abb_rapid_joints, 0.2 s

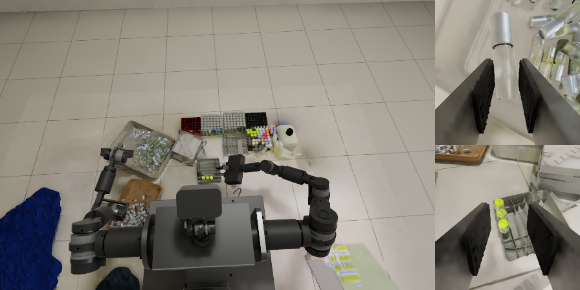R joints 144 -65 -7 68 -50 21 -79, 404 -67 169, 17 77 -62, 97 -22 -1, 30. L joints -111 -81 104 -69 -2 63 -8, 573 505 123, 46 11 -88, -5 -99 -15, 19. Camera -100 -36 1480, 46 -2 -89, -5 -100 0
T_ROB_R: MoveAbsJ [143.8,-65.4,-7.3,67.7,-50.2,21.5,-79.0], vmax, fine, tool0;
T_ROB_R: g_MoveTo 30.0;
T_ROB_L: MoveAbsJ [-111.2,-80.5,104.1,-69.1,-1.8,62.6,-7.7], vmax, fine, tool0;
T_ROB_L: g_MoveTo 19.3;

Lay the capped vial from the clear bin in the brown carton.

T_ROB_R: g_MoveTo 28.6;
T_ROB_L: MoveAbsJ [-109.7,-80.0,103.7,-71.7,-2.8,63.4,-6.6], vmax, fine, tool0;
T_ROB_L: g_MoveTo 15.5;
